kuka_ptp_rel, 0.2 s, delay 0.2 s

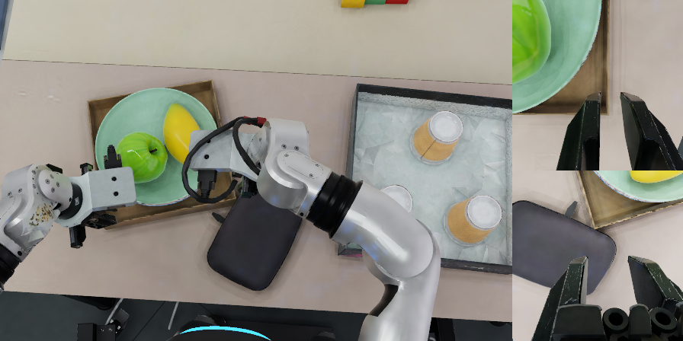R joints -101 -33 73 14 31 59 64, 314 5 118, 3 24 -97, 100 -2 2, 31. L joints -74 87 -72 -8 -37 33 -62, 262 195 68, 6 -34 -94, -97 -26 3, 15. Camera 76 -23 911, 30 2 -95, 6 -100 0

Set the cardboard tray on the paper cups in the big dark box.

R: PTP_REL {A1 0.09, A2 3.95, A3 2.03, A4 3.47, A5 -1.55, A6 -3.93, A7 1.51}
R: GRIP(21.6)
